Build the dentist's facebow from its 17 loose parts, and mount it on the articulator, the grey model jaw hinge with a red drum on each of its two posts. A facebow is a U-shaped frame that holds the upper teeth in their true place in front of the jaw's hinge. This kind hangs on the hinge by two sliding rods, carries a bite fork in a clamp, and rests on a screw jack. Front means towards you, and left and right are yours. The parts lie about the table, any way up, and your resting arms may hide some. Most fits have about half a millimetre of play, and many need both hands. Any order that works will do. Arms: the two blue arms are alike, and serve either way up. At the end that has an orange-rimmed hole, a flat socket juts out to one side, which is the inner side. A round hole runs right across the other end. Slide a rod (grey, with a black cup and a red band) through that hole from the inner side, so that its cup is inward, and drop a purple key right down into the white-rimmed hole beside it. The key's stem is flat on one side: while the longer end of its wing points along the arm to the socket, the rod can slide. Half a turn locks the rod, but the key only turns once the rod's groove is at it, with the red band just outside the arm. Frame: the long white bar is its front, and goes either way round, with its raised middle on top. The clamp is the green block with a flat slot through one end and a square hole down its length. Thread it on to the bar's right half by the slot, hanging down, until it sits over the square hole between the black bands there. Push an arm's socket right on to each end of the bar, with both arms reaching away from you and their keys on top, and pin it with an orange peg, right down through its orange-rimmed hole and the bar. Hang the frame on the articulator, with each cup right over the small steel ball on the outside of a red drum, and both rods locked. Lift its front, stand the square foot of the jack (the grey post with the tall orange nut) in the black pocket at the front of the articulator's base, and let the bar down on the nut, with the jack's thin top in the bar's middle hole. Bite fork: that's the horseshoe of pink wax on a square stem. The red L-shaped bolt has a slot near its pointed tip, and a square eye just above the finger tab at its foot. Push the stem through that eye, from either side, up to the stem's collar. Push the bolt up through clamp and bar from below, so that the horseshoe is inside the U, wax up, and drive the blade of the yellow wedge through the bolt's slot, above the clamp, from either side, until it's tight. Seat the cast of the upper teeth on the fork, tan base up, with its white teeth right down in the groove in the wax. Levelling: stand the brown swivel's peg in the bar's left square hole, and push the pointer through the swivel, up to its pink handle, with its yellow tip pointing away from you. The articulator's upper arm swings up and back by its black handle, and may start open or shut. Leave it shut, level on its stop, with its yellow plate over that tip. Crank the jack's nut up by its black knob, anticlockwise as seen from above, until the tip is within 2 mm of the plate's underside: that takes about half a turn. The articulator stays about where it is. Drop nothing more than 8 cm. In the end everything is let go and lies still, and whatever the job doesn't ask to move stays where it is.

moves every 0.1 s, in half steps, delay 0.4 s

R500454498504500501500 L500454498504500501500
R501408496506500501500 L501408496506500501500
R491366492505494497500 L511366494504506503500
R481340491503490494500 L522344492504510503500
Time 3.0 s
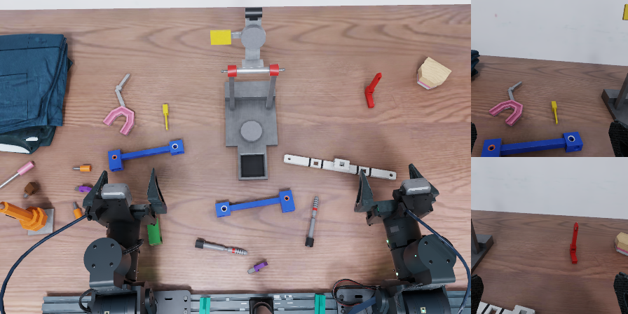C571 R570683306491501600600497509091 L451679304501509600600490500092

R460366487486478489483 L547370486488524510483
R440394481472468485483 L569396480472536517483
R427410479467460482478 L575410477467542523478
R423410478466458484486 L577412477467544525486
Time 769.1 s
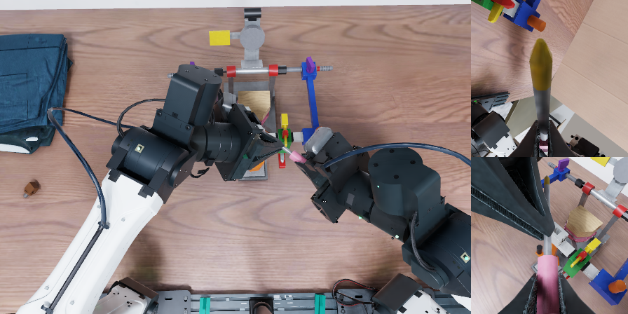C571 R526652297437548562566491574013 L518647306584551517536422551013

R498496502
R500496502
R500494500
R500496500
R500494502
R500494500
R500494500
R500494500
R500494500
R500494500
R500494500
R500496500
R500496500
R500496500
R503488505504502503490 L478474498503500496500
R509482508507504505490 L456448496505498495500
R509484506507504505490 L435444500516496503500
R508488503504502503490 L428448503527496509500
R506498503 L406494501537498529500
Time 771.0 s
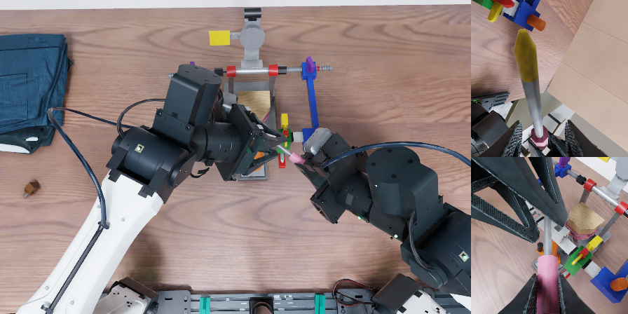C571 R526652297438548561566491575013 L518647306584551516537423552029

R505500505 L387534506542500546500
R502538498496506501490 L366556512549506564500
R497576491490510500490 L351568516553510577500
R499602486488514500490 L344584519544520583506
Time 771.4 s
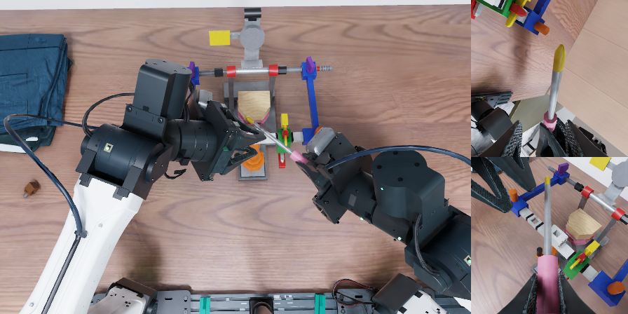C571 R526650297436545563566490574013 L506643305581555521539423551029

R499608484486518499490 L340592520535526590506
R504598489489520502490 L339594516524536592500
R506592491491522503490 L337596511514542592500
R508594489491522503490 L336598509502548590500
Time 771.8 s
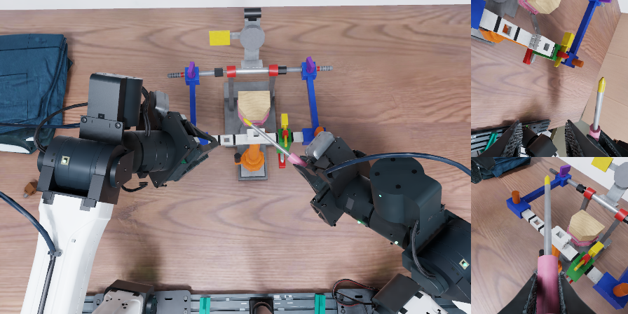C571 R524656295436544562567493574013 L485651306562571534562430535032

R508596489491522503490 L334598507492550588500
R512592492491522503490 L333598500479556584500
R512586492492522501490 L334598497471558580500
R514564499494518499490 L331588502464562575505
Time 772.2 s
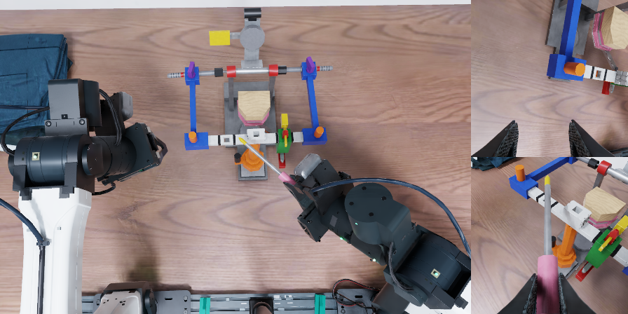C571 R522667291437544564570497571013 L461663309534587536589459517035

R518544503496514497490 L331578504459564570505
R517528507498512498490 L331580502451566560500
R513524504499508496490 L331576502446568553500
R514528502497506495490 L334580497439568544500
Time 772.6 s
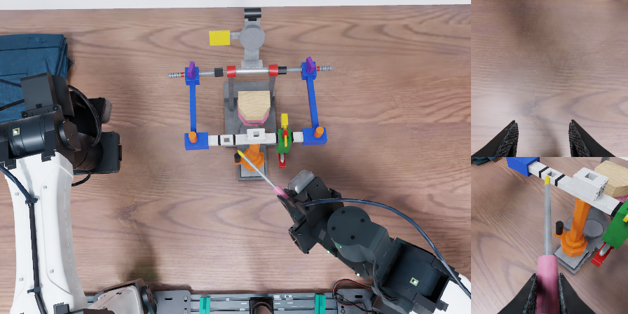C571 R520678289439544566574501567013 L437677310506598521600494496037

R512528502497506493490 L339584493434568537500
R512528502497506493490 L351580491434564527500
R512528502499506494490 L364576490436560519500
R512528502499504494490 L390560490447548513500
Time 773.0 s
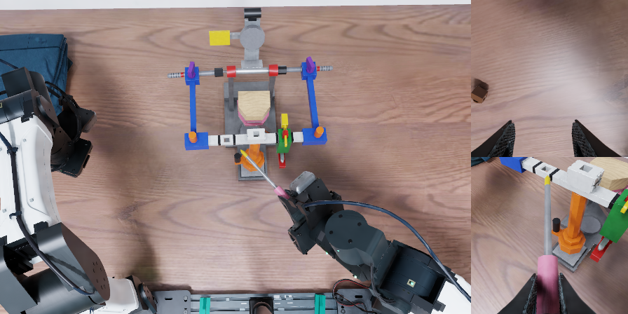C571 R521677289441543568576502565013 L414693311486599496593511464039

R512528500497504493490 L412548490457538511500
R512528500497504493490 L444524494474524510500
R510528502497504493490 L464508496486514508500
R504516501499500496490 L484490497492510509500
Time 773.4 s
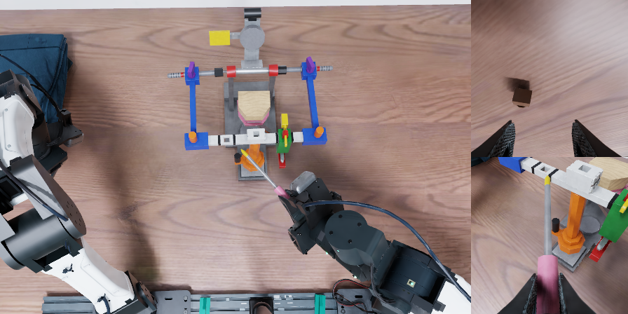C571 R521677289441543568576502565013 L394707310475593471577501437039

R498504500501498496490 L494482499496508509500
R500504500 L496482497499506508500
L492484497499502508500
L493484495499502508500
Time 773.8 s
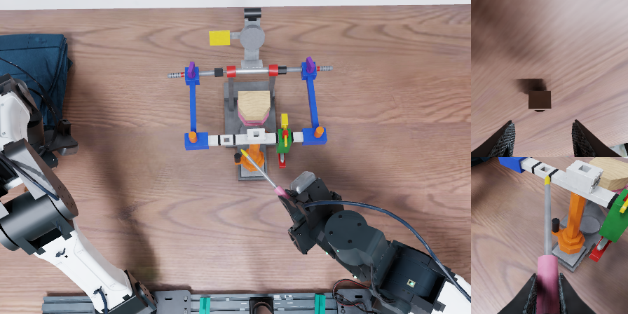C571 R521677289441543568576502565013 L390710310471590466570496429039

L492484497501502508500
L492484497501502508500
L493484495501500508500
L493484495501500508500
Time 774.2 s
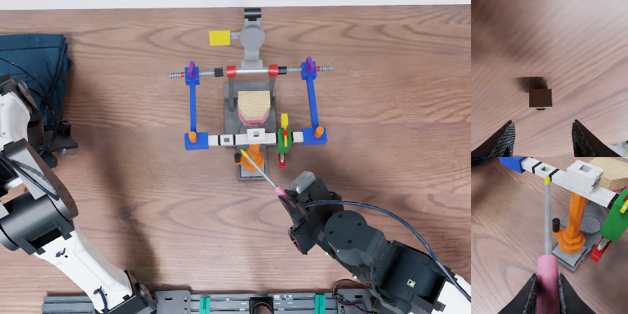C571 R521677289441543568576502565013 L389710309471589466570495428039

L493484495501500508500
L493484495501500508500
L493484495501500508500
L495486495499500508500
L497492495
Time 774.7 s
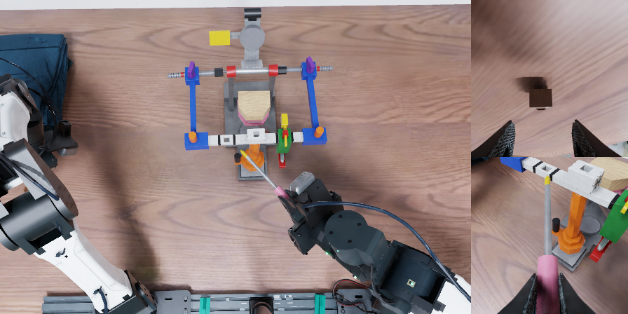C571 R521678289441543568576501565013 L389710309471589466570495428039

hold
hold
hold
hold
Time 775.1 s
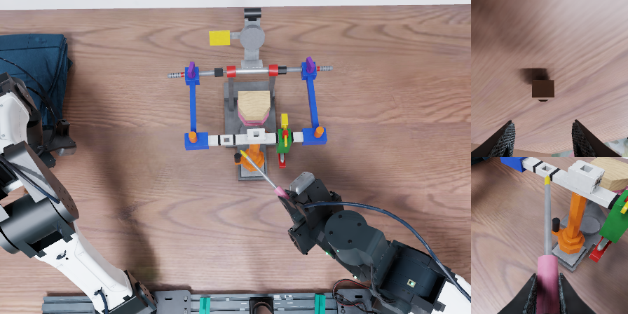C571 R521677289441543568576501565013 L388708309468588466569498428039

hold
hold
hold
L496530491496498497500
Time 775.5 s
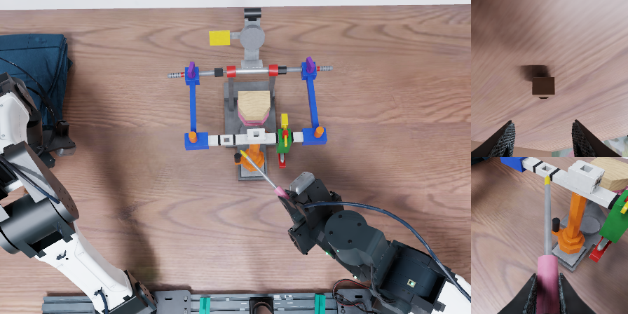C571 R521677289441543568576501565013 L388708309467588466569498428039

L487558479493496495500
L484568475493496495500
L486570475491498494500
L487564473489498494500
L488556476489500492500
L490548478489500492500
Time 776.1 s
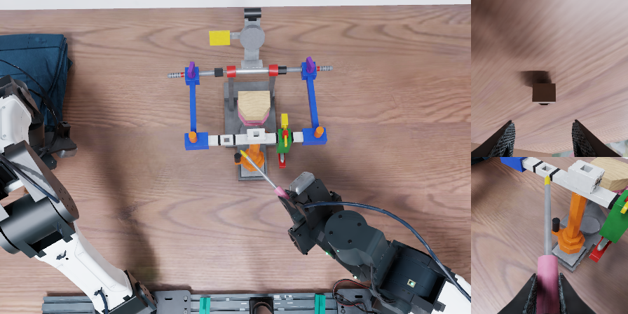C571 R521677289441543568576501565013 L388712309466588467570500428039

L492544478489500492500
L493540481489500492500
L495538483491500494500
L495534483491500494500
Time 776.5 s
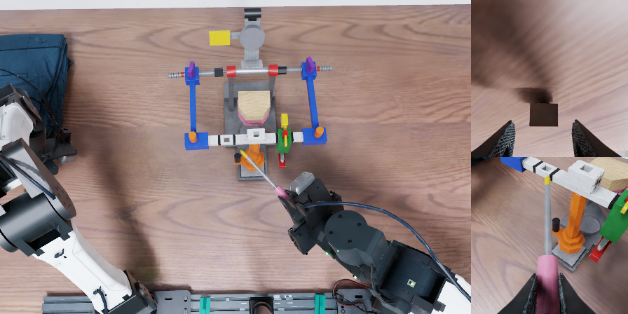C571 R521677289441543568576501565013 L386716307467588466570500429039

L497532483491500492500
L497514493495502495500
L500498502500504500500
hold
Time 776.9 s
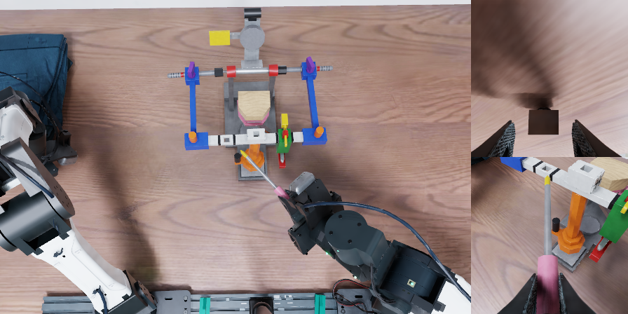C571 R521677289441543568576501565013 L386718307467588466570499429039

hold
L496500499
L496500499
L496498499
L496498499
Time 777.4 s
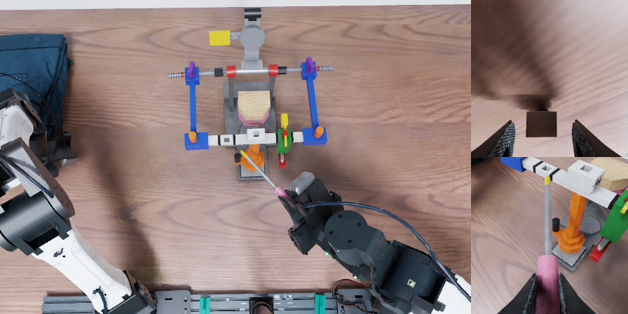C571 R521677289441543568576501565013 L386718307467588466570499429039

L496498499
L496498499
L496498499
L496498499
hold
L488508498498498500493
L480518496496496499493
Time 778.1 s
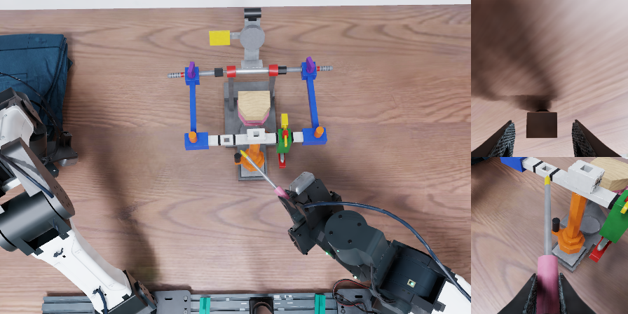C571 R521677289441543568576501565013 L386718307466588466570499428039

L482518499496496499490
L484518501496496499493
L490520500
L492522501
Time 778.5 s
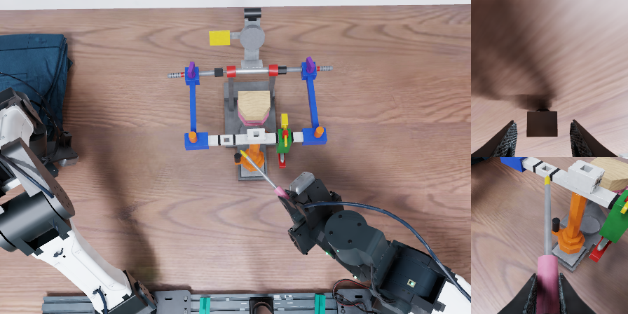C571 R521677289441543568576501565013 L386718306466588466569499428033

L494524499496498497500
L494524499
L494524499494498497500
L494524497495498495500
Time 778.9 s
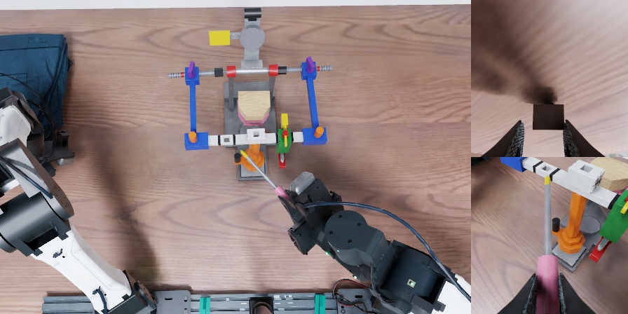C571 R521677289441543568576501565013 L384717307465588466570500428027

L502514498496500497500
L510504500498502498500
L511506498
L509506496
L507504497
L504502499
L504502499
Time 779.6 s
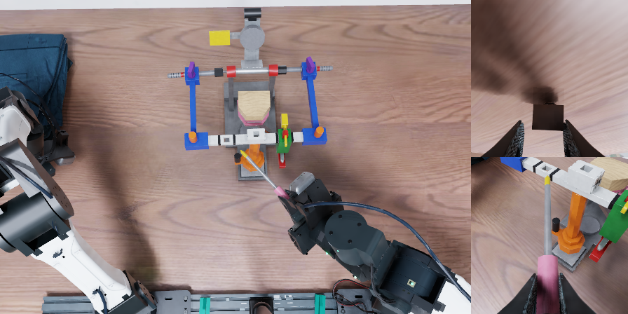C571 R521677289441543568576501565013 L384717307465588466569500428027

L504502499
L504502499
L504502499
L504502499
L504502499
L504502501
L504502501
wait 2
L502502500500500500493
L502502500500500500493
L502502500500500500486
L502502500500500500488
L502502500500500500488
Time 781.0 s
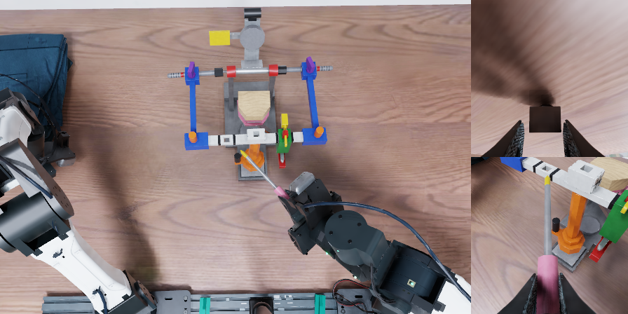C571 R521677289441543568576501565013 L385718306466587466569499428023

L502502500498500500493
L502502500500500500493
L502502502500500500493
hold
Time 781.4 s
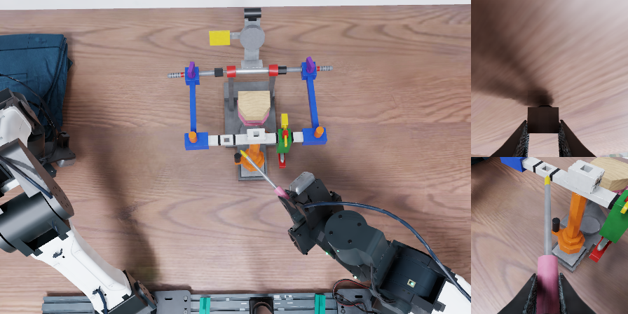C571 R521677289441543568576501565013 L385718306466587466569499428020

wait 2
L507466507504498499490
L512432514509496497490
L529390517519496493490
L540364527530496489490
L569360525536496482490
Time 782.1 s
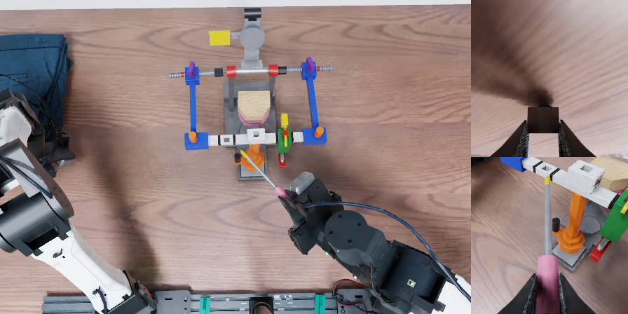C571 R521677289441543568576501565013 L385717306466587465569498428020

L586370528539496476490
L606386529538498468490
L616394531541496465490
L628402533542496461490
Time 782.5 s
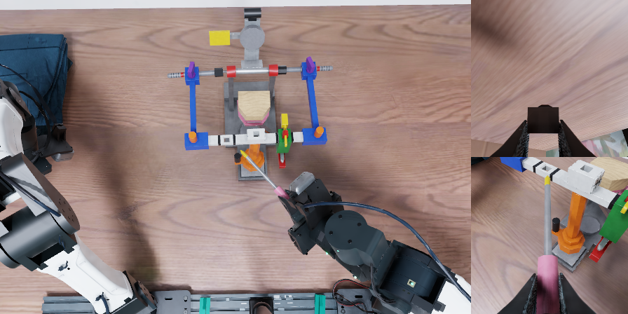C571 R521677289441543568576501565013 L392698305472591470569498428020

L636404535544496459490
L644410534544496457490
L649414533543496455490
L655430530537494450490
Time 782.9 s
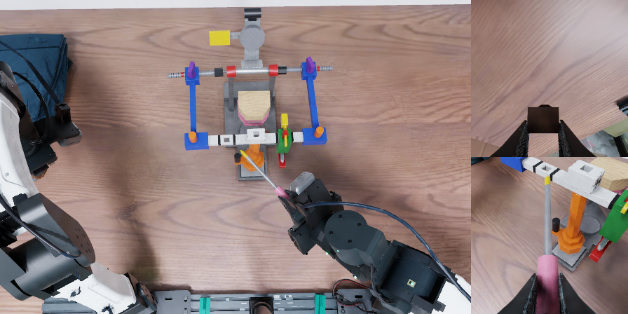C571 R521677289441543568576501565013 L410679306486598486568499427020

L660442527534494449490
L664448525532494447490
L667452520530494446490
L667460520528494448490
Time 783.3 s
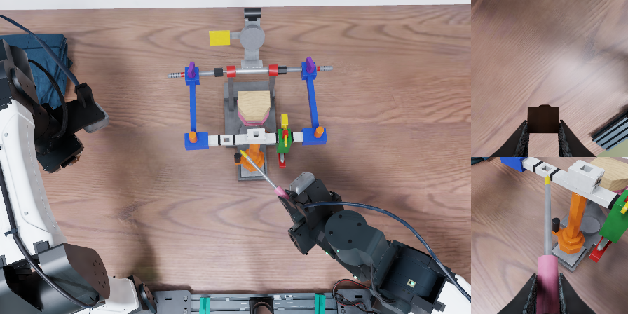C571 R521677289441543568576501565013 L432666309504600507567502426020

L668468516524494447490
L664488515517492452490
L656504514512488457490
L638540513497486469490
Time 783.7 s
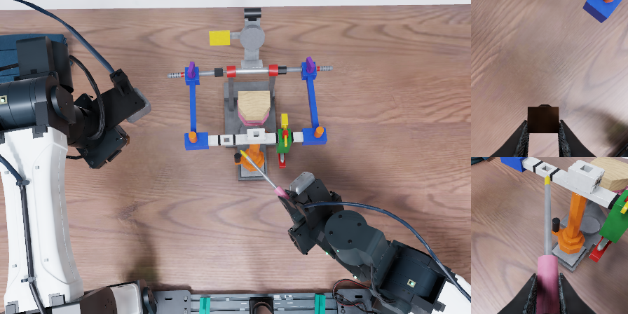C571 R521677289441543568576501565013 L457658313525593527565505424020

L618568511485486479490
L575578511481484491490
L547574512482484497490
L518556511486486499490
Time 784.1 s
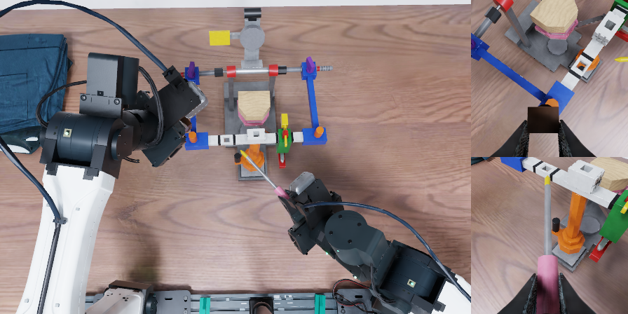C571 R521677289441543568576501565013 L485656316544580541563505423020

L506536509490490500490
L501514508496494501490
L501500504502498500490
L501500504
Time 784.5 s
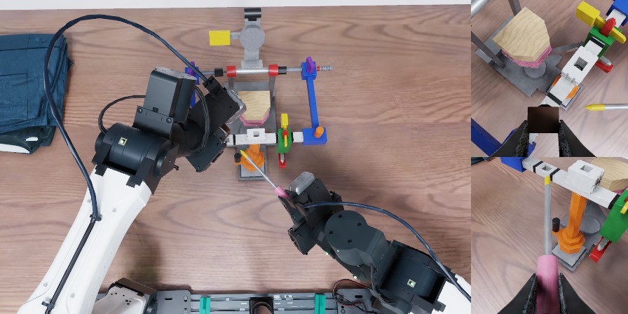C571 R521677289441543568576501565013 L495665317546580539566499425020

L501500504
L503502505
L503502505
L503502505
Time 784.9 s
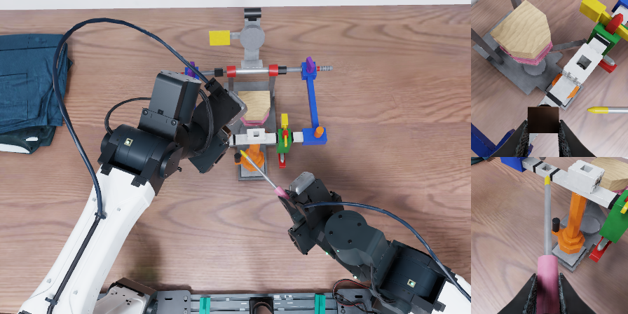C571 R521677289441543568576501565013 L495666317545580540567499426020

L503504505
L503504505
L503504505
L501502504
L501502504
L501504504
L501504504
L501504504
L508498512498498498490
L513492521499494496490
L510510514494494499490
L507528507490496500490
L503516505496498501490
L500506500498498500490
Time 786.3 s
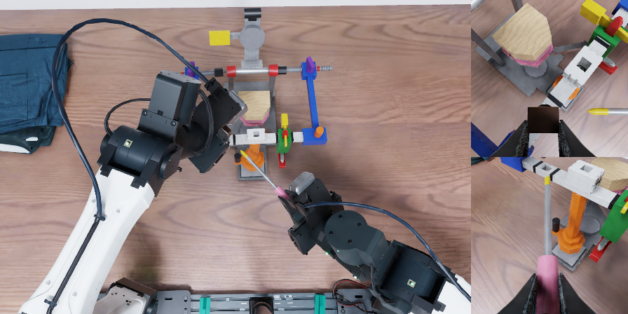C571 R521677289441543568576501565013 L495665317545580541568499427020

L500504500
hold
L502502502500500500490
L502502502502502500490
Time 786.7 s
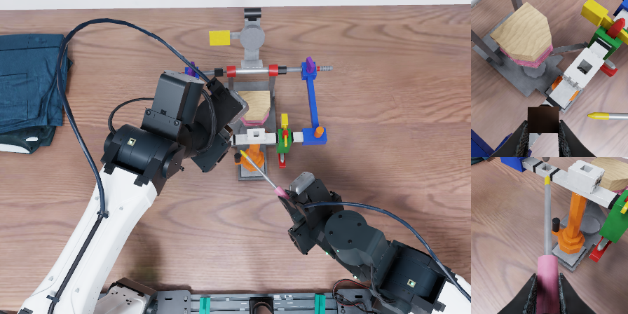C571 R521677289441543568576501565013 L496666317545580540569498427020

hold
hold
hold
hold
L498504502501502496490
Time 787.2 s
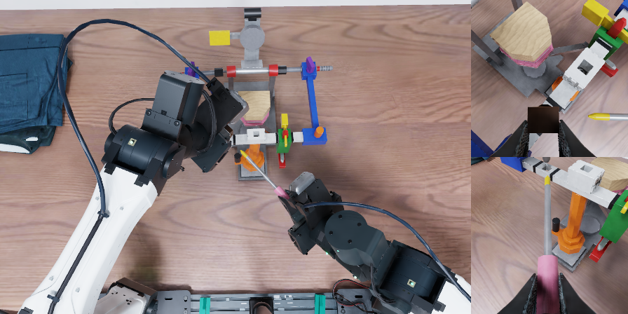C571 R521677289441543568576501565013 L496667318545580540569498427020

L496506501501502492490
L494508499499502494490
L496508497
L498506502
L498508502
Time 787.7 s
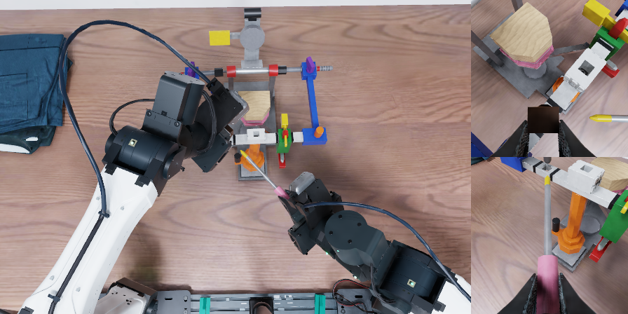C571 R521677289441543568576501565013 L496668318546579541568498427020

L496508501
L496512501
L496514501
L498516500
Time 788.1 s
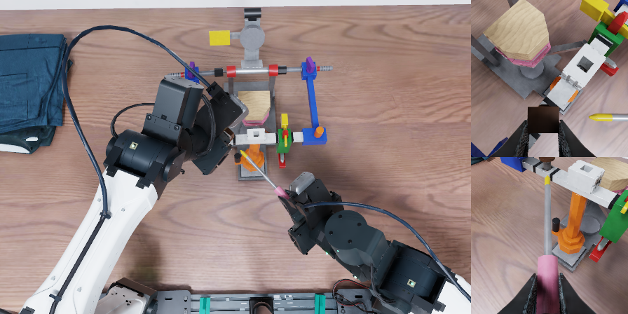C571 R521677289441543568576501565013 L496669317547579540568497426020

L498516500
L498516498
L500516498
L500516498
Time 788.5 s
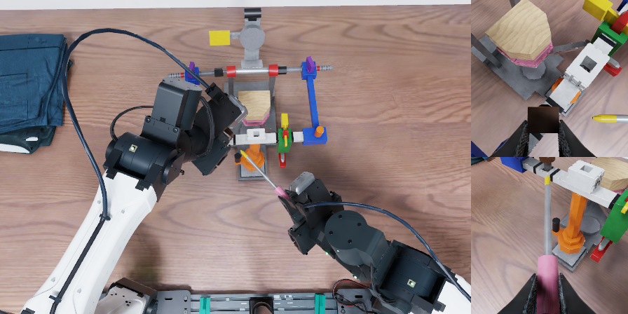C571 R521677289441543568576501565013 L496670318547578541568498427020

L500516500
L500516500
L500516498
L500516498
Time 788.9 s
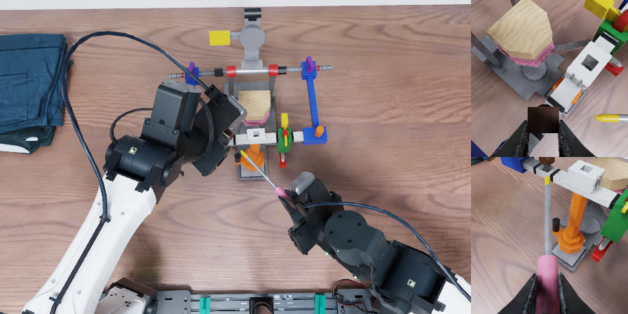C571 R521677289441543568576501565013 L496670318547578542568499427020

L502518498496502501490
L505518497
L502518498
L500518498
L500518498
L500518498
L500518498
L500518498495500503490
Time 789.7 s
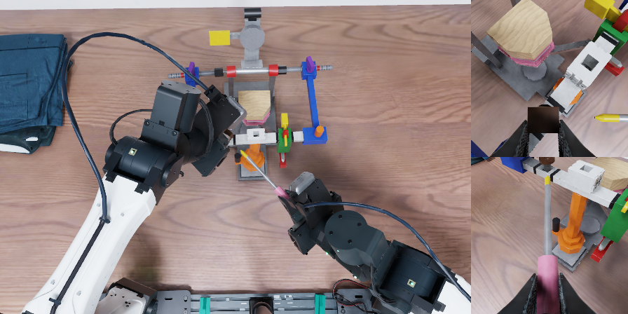C571 R521677289441543568576501565013 L496670318547577543568499427020

L500518500
L500516500
L500516500
L500516500
L500516500
L500516500
L500516500
L500516500
L500514500
L502514500
L502514500
L502514498
L500514500
L500514500
L500514500
L500514500
L500514500
L502526502492500497490
L501538506491500492490
L502522513494502491490
L500496520497502491490
L497496504497502493490
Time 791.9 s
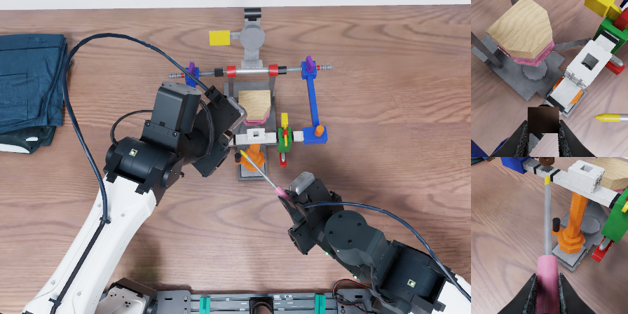C571 R521677289441543568576501565013 L496670318547577543568499427020

L492504490497502495490
L498504487496500497490
L505506485
L508496499498498498490
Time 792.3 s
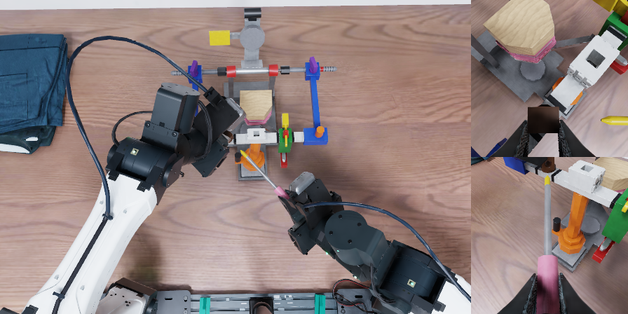C571 R521677289441543568576501565013 L496673318549577541568497426020

L512488514
L501480514502498498490
L493472515507498497490
L492474513509498497490
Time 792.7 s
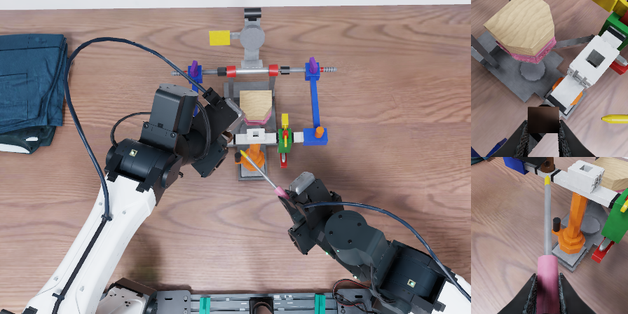C571 R521677289441543568576501565013 L496673318549576542568497426020

L494474513509498497490
L496474511509498497490
L496474511509498497490
L500488502504500499490
